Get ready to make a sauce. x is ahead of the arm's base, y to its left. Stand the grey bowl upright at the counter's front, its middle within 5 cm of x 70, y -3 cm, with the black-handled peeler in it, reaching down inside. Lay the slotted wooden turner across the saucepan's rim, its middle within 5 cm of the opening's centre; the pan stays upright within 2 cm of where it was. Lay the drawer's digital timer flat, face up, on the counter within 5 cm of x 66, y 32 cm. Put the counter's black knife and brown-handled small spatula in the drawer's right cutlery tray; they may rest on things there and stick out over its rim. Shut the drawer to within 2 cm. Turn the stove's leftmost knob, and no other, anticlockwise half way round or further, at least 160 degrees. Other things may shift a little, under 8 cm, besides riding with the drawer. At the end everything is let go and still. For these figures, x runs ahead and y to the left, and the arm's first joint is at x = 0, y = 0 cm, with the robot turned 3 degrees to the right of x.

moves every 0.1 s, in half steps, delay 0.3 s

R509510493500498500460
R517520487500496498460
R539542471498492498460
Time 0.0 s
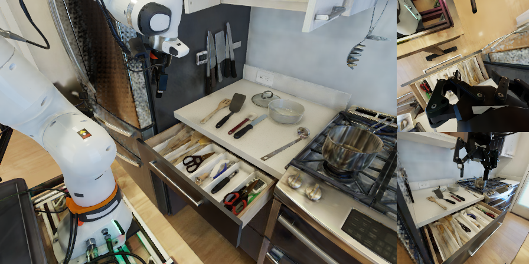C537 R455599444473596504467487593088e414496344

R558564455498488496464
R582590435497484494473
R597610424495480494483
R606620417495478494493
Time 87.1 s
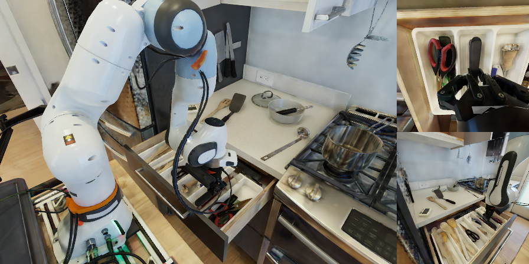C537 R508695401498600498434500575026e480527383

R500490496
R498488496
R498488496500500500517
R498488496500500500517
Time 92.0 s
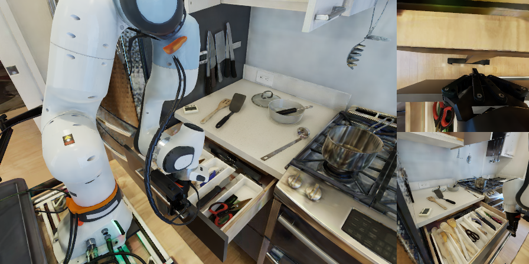C537 R470686370474594477432500573000e471514374

R634532628533500465500
R641532635533500465500
R641532637531500465500
R639532634529500466500
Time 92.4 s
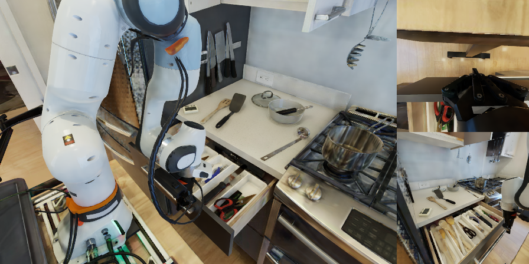C537 R478686377482597484432500573000e472515375

R637530632527500468500
R634530628527500470500
R632528626524500472500
R632528624524502472500
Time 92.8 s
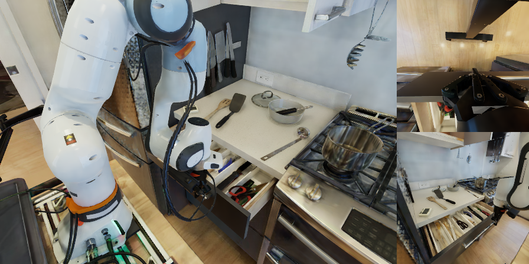C537 R494688392497600497432500573000e475519379

R630528626524502472500
R620526617522502476500
R609524608520502480500
R598522599513502485500
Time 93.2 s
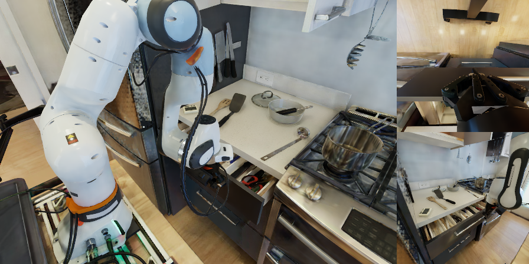C537 R509689405507600507431500573000e478524383

R588520592511502489500
R574518577507502493500
R559518565504504496500
R548518552
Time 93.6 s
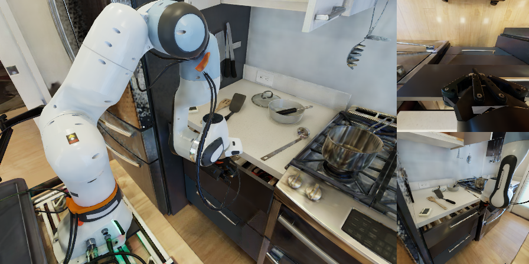C537 R524690419517597515431500572000e481530386

R538518545
R535518541
R533518539
R527516534
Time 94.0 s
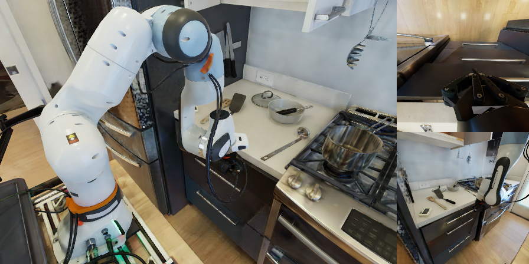C537 R532690427519597516431501572000e483533387

R522516530
R518516526
R514516523
R512516521
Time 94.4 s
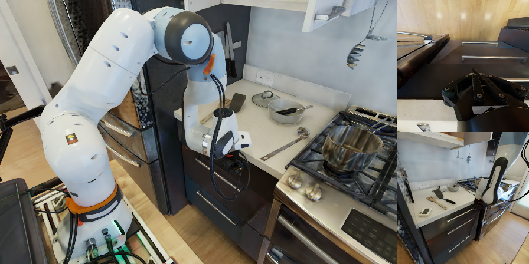C537 R535691429518597516431501573000e483534387

R510514519
R509510515
R507504511
R504500504
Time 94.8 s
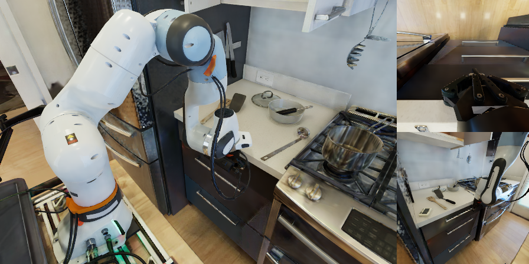C537 R536692430518597516432501574000e484535388

hold
R498496498
R498496498
R483492485
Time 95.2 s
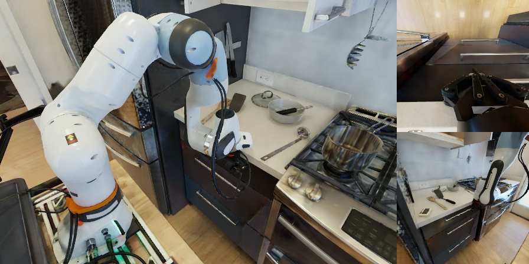C537 R537693432519597517433500574000e485537388

R470488471
R444478447
R422470423
R421440419494496503540
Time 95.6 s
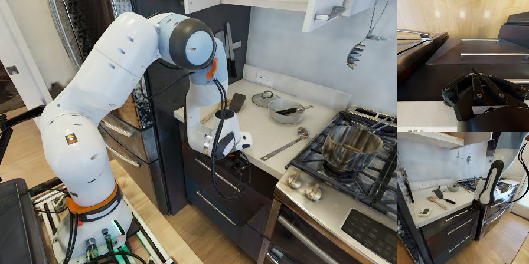C537 R537693432519596518432500573000e485537388

R426410427489492507540
R444368447487486509540
R455336458485482511533
R467318463481478512524
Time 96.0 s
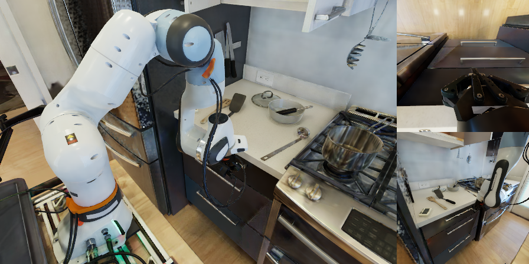C537 R530691426520596520432499573008e483533386

R475310462479476512514
R494324477475462508505
R508346495472450504500
R530382529472436498500
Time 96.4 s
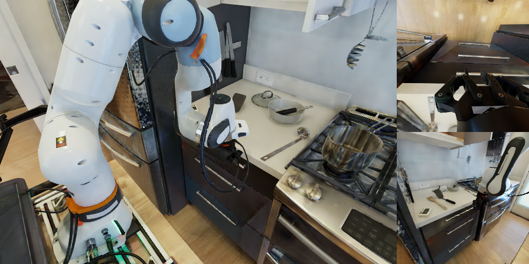C537 R528671427514597519426497567043e476518373

R549408560474428496500
R569434582476428496500
R584454592476428496500
R600478599478436494500
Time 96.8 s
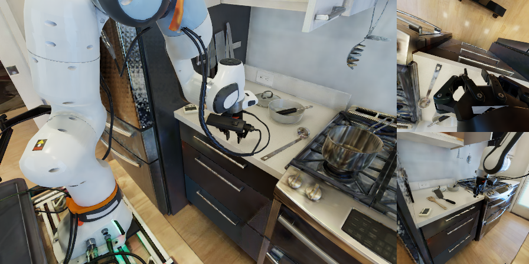C537 R533646431511599513411504545045e465507362

R607496608482442494500
R613514610484450495500
R617526608486458495500
R623534609487462493500
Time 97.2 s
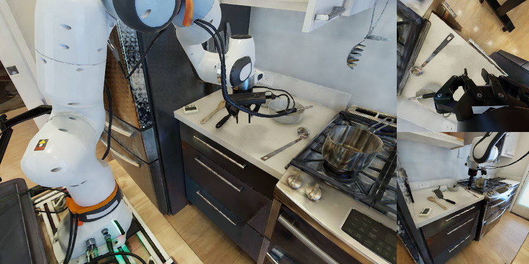C537 R543635444513599509402511514045e468509364

R625538609487464493500
R625540609487466491500
R625540611487466491500
R614538600487470491500
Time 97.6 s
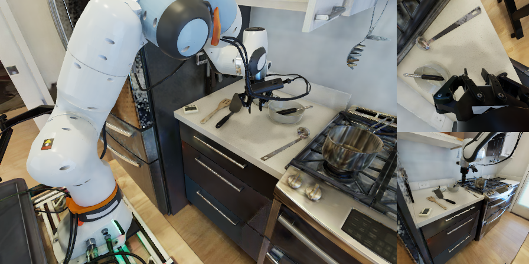C537 R561633463515598511402516487045e482523372

R603536589487474491500
R579534565487482491500
R560532545487488493500
R536528523488494495500
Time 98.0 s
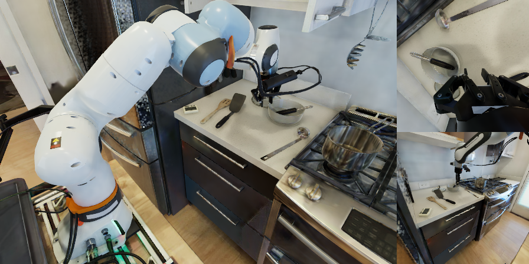C537 R577635480516598513407519470045e490541383

R521522510488498495500
R510518499488500495500
R503516492486500495500
R499514492486500497500
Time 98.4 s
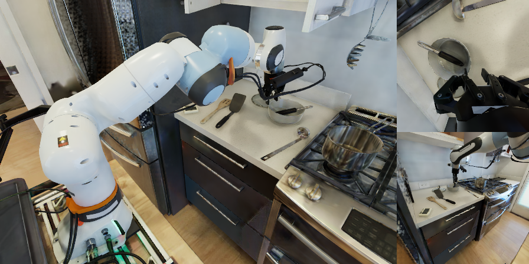C537 R586637488517598514410521463045e492557392

R495516490486502497500
R494514496488502497500
R496512498492502497500
R498506496
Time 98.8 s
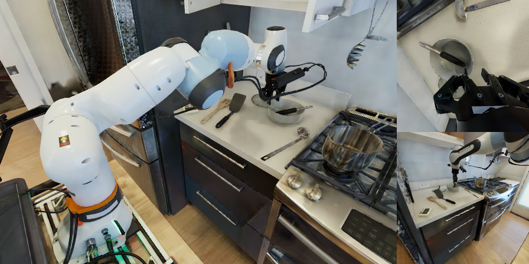C537 R587638488518598512410521462045e492561394

R500502496
R503498494
R500498496
hold
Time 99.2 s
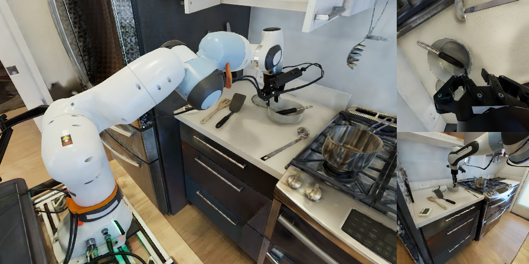C537 R586639488519598508410521461045e491562396

hold
hold
R504514500
R510528503
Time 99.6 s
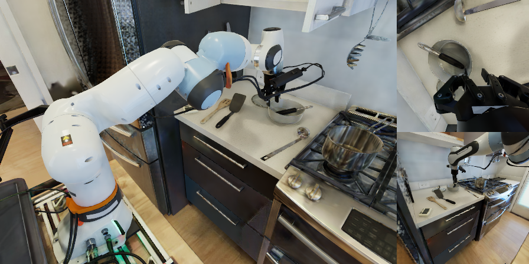C537 R587639487519598508410521462045e491563396

R515546507
R521560512
R519564516
R512564519502496498500
R508556519504494498500
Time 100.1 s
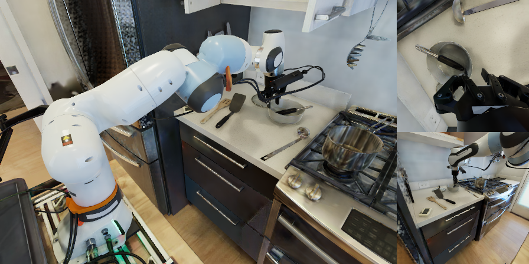C537 R588642486518598507409520463045e491566397

R505546516504494500500
R505524514504494500500
R505508514506494501500
R505500516506494501500
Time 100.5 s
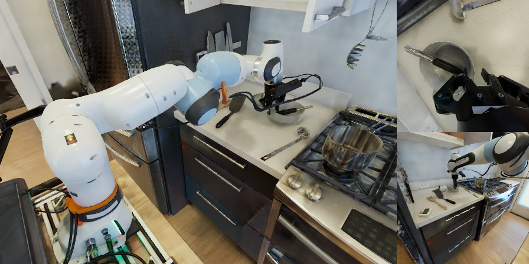C537 R589652487519598506409520464045e489579401

R505496516506494501500
R503498516504494500460
R501500516504494500460
R501502514502496500460
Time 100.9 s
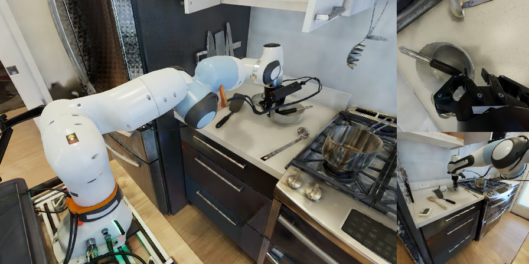C537 R589654487519598506409520464045e488582402

R501504510502498500468
R501504506500500500478
R502502502500500500488
R502502500500500502493
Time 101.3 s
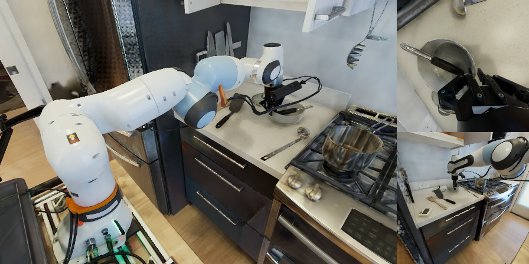C537 R589654488519598508410521462018e487583402

R502502500500500502493
R502502500498500502493
hold
hold
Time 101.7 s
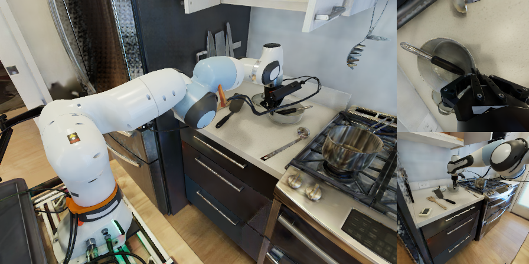C537 R589654489520598509410521462007e487583402

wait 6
R494484496500500500493
R491472493
R487468491
R468458475
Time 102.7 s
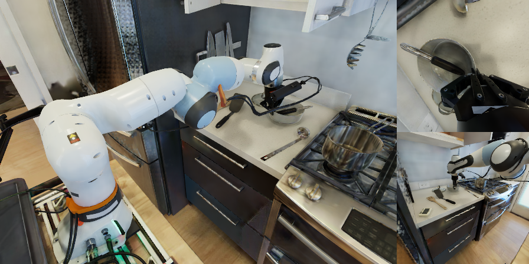C537 R590654489519598509410522462007e488583402

R447446459
R417446439494502503493
R383456418492500505493
R338490398485498509493
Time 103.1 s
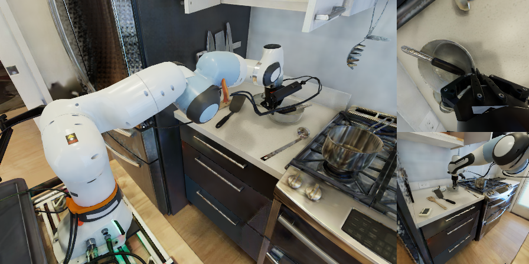C537 R590654489521597512411524462007e490575399

R293538382481494514493
R264572371478494518493
R249582362478494518493e433308420
R244574351479494516493
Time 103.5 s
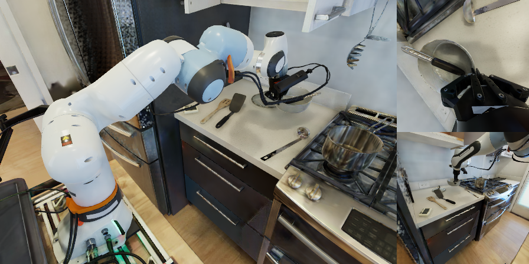C537 R593638486527595518411532467007e491555392

R244564344479494514493
R247554338479494514493
R251548336479494514493
R276542352481494512493
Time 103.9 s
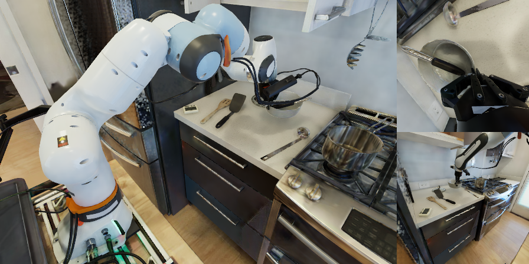C537 R578641479526595518411530467007e487538385

R320518378486496505493
R388490422492498497493
R440472455497498492493
R466480471497500492493
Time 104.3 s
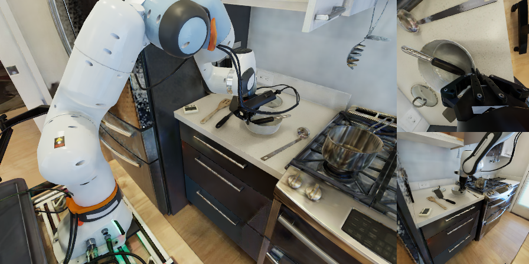C537 R550652461517598511409520463007e480523379

R479492482497498494493
R485498489497498494493
R487502491496498496493
R487502491494500496493
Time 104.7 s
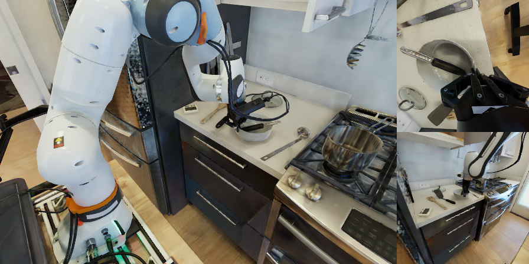C537 R541654455517598511409520463007e475518376

R487502491494500496493
R487502491494500497533
R487502489494498497533
R487502491494498497532
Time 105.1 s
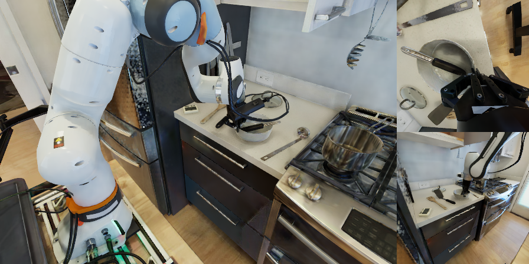C537 R541654455518598511410521463007e475518376

R486498497496498498522
R488494503498498498513
R490492503
R494490501
